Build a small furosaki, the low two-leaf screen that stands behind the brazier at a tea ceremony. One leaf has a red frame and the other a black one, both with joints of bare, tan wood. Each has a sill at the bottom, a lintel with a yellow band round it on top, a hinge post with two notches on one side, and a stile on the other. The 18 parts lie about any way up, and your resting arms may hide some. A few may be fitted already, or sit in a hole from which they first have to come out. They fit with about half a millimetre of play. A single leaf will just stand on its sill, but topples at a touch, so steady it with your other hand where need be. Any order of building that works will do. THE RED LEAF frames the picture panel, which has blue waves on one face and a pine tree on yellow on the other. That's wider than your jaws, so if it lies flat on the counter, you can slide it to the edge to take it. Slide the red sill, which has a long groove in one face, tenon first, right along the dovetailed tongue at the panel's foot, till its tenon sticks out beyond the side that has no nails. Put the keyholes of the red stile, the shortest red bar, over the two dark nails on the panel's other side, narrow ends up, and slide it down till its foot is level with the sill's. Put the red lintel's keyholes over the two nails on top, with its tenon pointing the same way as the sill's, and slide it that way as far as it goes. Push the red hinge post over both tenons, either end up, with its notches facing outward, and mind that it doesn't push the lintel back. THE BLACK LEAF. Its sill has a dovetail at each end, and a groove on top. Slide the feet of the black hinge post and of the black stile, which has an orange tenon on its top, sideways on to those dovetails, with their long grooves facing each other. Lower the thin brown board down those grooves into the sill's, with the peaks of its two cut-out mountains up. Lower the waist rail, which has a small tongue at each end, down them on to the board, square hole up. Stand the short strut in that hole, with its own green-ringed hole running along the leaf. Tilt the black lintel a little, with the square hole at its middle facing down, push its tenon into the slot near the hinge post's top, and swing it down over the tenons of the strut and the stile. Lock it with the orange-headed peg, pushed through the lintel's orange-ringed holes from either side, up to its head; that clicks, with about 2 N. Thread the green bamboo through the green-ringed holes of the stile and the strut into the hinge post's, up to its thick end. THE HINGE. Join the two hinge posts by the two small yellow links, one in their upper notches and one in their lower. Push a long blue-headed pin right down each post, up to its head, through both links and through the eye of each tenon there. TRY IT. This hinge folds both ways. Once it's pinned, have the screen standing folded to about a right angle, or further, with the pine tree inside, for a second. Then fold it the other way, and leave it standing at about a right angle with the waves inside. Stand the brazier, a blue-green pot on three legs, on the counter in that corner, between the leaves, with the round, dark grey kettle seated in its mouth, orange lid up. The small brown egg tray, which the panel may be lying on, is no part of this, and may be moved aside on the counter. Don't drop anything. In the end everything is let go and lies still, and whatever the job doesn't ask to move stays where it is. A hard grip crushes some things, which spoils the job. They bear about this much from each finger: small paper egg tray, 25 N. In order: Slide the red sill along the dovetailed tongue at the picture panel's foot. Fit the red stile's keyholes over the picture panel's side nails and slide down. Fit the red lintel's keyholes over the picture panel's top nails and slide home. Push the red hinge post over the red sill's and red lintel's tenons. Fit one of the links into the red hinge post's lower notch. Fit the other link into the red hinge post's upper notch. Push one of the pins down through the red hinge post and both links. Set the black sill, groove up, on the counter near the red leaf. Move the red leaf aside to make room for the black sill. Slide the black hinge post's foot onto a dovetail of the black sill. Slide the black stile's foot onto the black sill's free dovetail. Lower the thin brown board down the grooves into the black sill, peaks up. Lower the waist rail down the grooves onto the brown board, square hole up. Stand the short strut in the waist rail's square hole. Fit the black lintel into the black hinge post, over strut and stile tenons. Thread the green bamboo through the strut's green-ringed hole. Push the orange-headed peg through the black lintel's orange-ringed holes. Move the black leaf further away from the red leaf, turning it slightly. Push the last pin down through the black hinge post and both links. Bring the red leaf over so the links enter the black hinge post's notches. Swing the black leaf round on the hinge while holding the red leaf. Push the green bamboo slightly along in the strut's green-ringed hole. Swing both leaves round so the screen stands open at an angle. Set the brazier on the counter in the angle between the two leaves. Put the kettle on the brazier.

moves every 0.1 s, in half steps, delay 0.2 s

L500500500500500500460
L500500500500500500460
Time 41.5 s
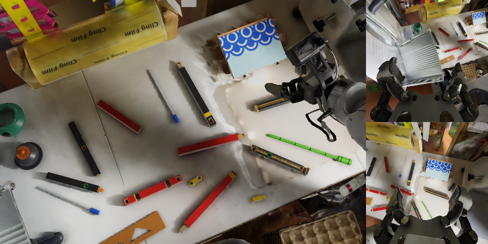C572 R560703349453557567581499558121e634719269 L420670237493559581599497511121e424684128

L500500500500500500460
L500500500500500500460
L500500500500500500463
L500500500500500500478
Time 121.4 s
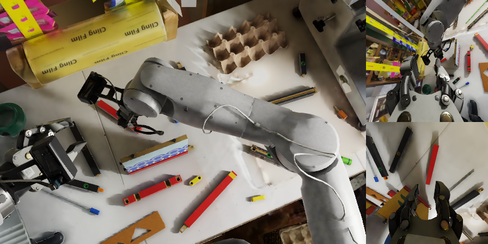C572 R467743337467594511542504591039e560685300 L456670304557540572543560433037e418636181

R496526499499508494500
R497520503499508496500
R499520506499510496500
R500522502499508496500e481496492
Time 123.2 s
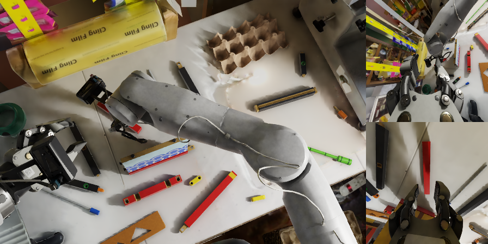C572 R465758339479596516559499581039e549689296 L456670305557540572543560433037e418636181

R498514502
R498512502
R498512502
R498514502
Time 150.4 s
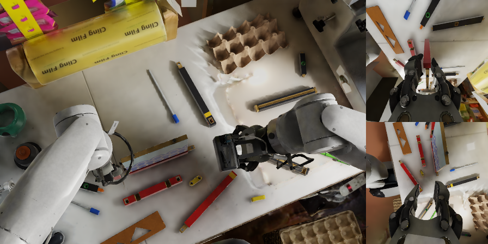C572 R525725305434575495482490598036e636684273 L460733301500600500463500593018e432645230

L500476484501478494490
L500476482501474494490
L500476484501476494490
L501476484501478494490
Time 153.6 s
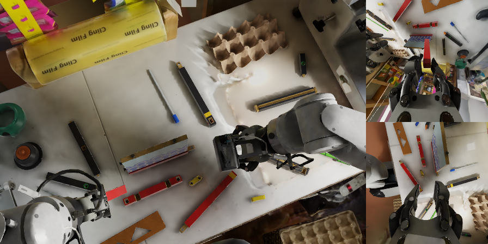C572 R525725305434575495482491598036e636684273 L463696277522593529407529478018e423632184

L503476484503476495490
L503476486504476493490
L505476485502474492490
L505480487502478492490e532482464
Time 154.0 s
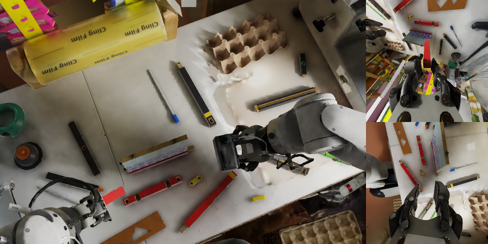C572 R525725305434575495482491598036e636684273 L463691274521592533414533462018e423632179

L513494497504490493490e538476476
L515506507503494495490
L523512509502496492490
L525512509500498492490
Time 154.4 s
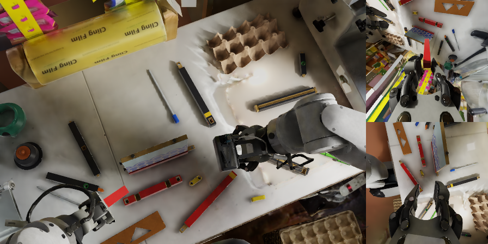C572 R525725305434575495482491598036e636684273 L465688273522590538421540453018e427630174

L517510506e524484501
L515512507501504496490e528482504
L514516509501504496490
L518518512501504494490
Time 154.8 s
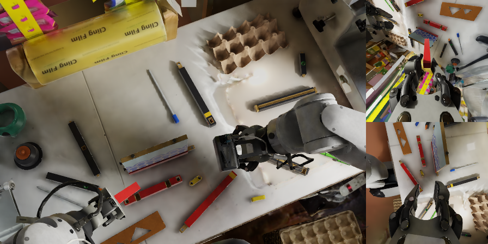C572 R525725305434575495482491598036e636684273 L470690275527588538424544453018e429629176

L520520513499506494490
L520518511499506496490
L520518513501506496490
L519518514501508494490
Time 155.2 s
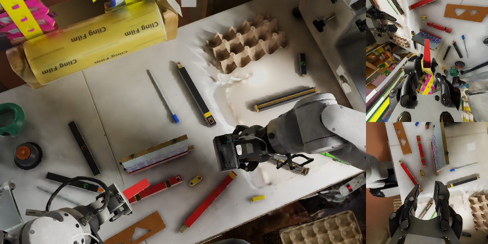C572 R525725305434575495482491598036e636684273 L473693277532587538424547456018e430628179

L520520513499508494490
L519520514501506496490
L519516514501506496490
L520516513501508494490
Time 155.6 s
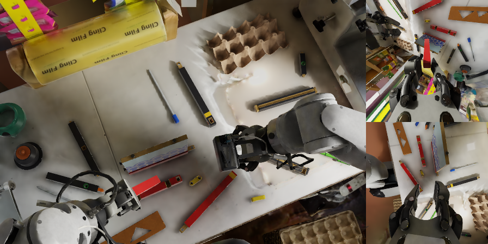C572 R525725305434575495482491598036e636684273 L477697280537585537424551460018e429628183

L520518513501508494490
L519520514501506496490
L521518515501506496490
L520516513499506494490
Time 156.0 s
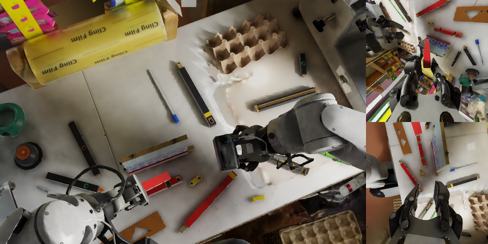C572 R525725305434575495482491598036e636684273 L481700283542583536424554465018e428628188

L520516513499506494490
L519518514501508494490
L521518515501508494490
L519518514501506496490
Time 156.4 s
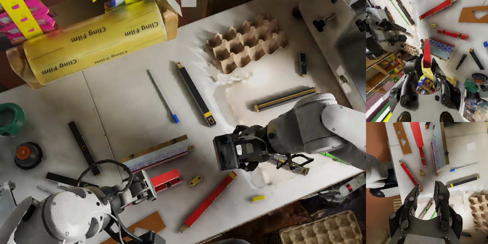C572 R525725305434575495482491598036e636684273 L485703285548581534424557469018e428629193

L520518513501506496490
L520518513501506496490
L519518514501506496490
L519518514501508494490
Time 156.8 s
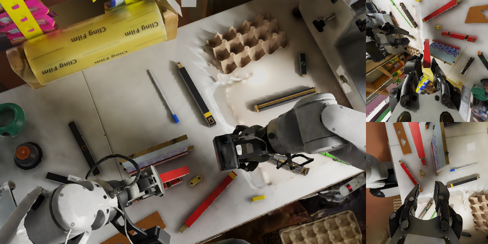C572 R525725305434575495482491598036e636684273 L489706288552579532425560473018e427630199

L519518514501508494490
L520518513499506496490
L520518513501506496490
L521518515501508494490
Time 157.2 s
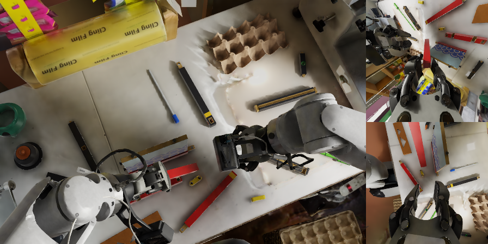C572 R525725305434575495482491598036e636684273 L493710291557577530426563477018e427632205

L519518514501508494490
L522518513499508494490
L520518513499506496490
L520518513501506496490
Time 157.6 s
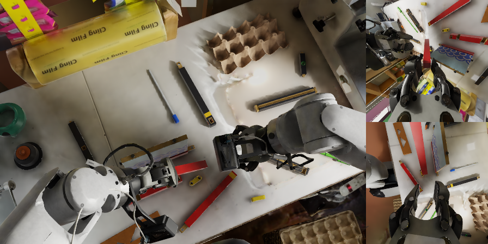C572 R525725305434575495482491598036e636684273 L497713294561574527428567482018e428634210

L520516513501506494490
L518516512501506496490
L516514510501506496490
L517512508501506496490
